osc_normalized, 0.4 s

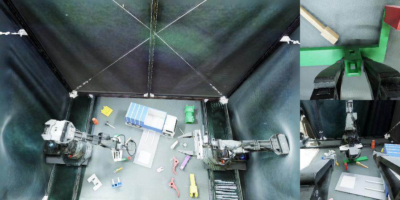R -4 -173 312, -1 100 1, 100 1 -1, 63. L -3 199 26, 1 1 -100, -98 -18 -1, 26. Camera -218 11 1257, 44 -2 -90, 3 -100 3

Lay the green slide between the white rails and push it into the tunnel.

[0.000, 0.000, 0.000, 0.000, 0.000, 0.000, -1.00, 0.001, 0.008, 0.063, 0.005, -0.002, -0.016, 1.00]
